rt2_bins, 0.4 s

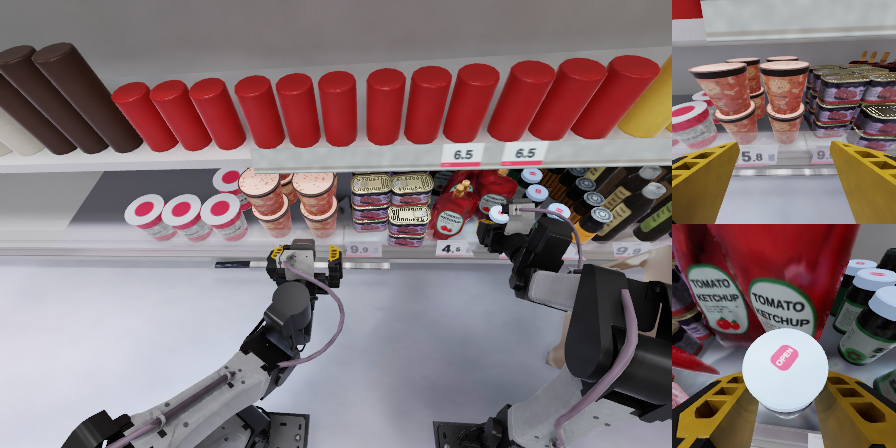R 464 -318 60, 91 9 -41, 8 -100 -3, 44. L 330 130 156, 99 0 -15, 0 -100 -1, 93. Camera 26 9 700, 56 10 -82, 5 -100 -8

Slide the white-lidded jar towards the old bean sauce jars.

0 118 103 158 127 128 89 151 128 128 128 128 128 128 0
